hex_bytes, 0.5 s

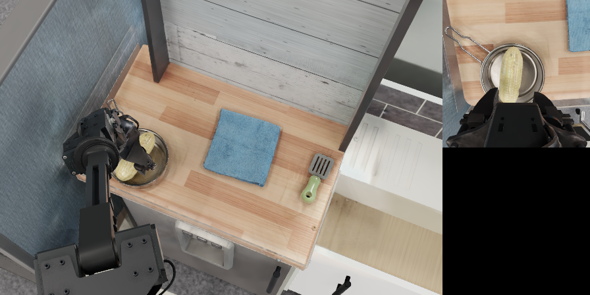R -138 781 323, 10 98 14, 90 -3 -44, 46. Camera 850, 0 92 40, 100 0 0

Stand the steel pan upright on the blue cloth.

8599B68CA80F5D87F28A6
